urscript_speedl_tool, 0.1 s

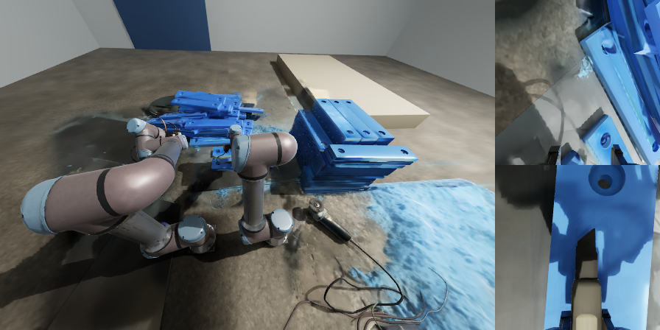R -55 834 725, 0 100 0, -14 0 99, 28. L -413 647 697, 28 82 50, 40 -58 71, 48. Camera 893, 3 77 64, 100 -4 0

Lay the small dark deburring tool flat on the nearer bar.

speedl(in_tool([0.001, 0.002, 0.027, 0.00, 0.00, 0.00]), a=5) # right
rq_move(255) # right
speedl(in_tool([0.000, 0.000, 0.000, 0.00, 0.00, 0.00]), a=5) # left
rq_move(115) # left
